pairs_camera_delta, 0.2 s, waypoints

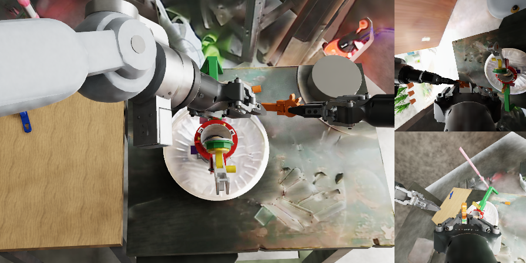R 162 -37 784, -79 -5 61, 60 -21 77, 12. L 88 -27 737, 62 19 76, -78 12 61, 27. Camera 959, 0 -44 -90

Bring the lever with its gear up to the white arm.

R: position x=-29 y=-7 z=+5 rotation rx=-2.4 ry=+0.4 rz=+3.7 grip=-12 | L: position x=-7 y=-3 z=+3 rotation rx=-2.2 ry=-1.0 rz=-5.1 grip=+1
